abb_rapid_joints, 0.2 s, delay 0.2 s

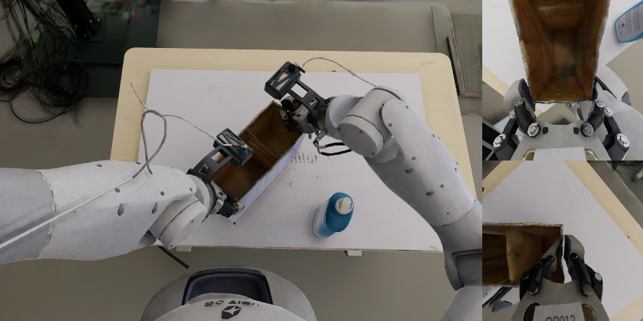R joints -32 -46 34 -98 -21 -4 66, 519 -94 176, 42 51 -75, 77 -64 -1, 4. L joints 127 84 -124 -127 -65 12 -3, 341 36 174, 33 -28 -90, -65 -76 0, 109. Camera 175 -7 882, 31 1 -95, 3 -100 0
T_ROB_R: MoveAbsJ [-31.8,-46.1,33.6,-98.3,-20.8,-3.8,65.6], vmax, fine, tool0;
T_ROB_R: g_MoveTo 3.8;
T_ROB_L: MoveAbsJ [126.7,83.8,-123.9,-127.4,-65.5,11.6,-3.2], vmax, fine, tool0;
T_ROB_L: g_MoveTo 108.9;

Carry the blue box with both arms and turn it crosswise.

T_ROB_R: MoveAbsJ [-34.6,-40.2,35.5,-106.4,-23.8,13.0,65.7], vmax, fine, tool0;
T_ROB_R: g_MoveTo 0.0;
T_ROB_L: MoveAbsJ [131.3,82.6,-119.2,-115.3,-46.4,-3.4,-9.7], vmax, fine, tool0;
T_ROB_L: g_MoveTo 98.5;
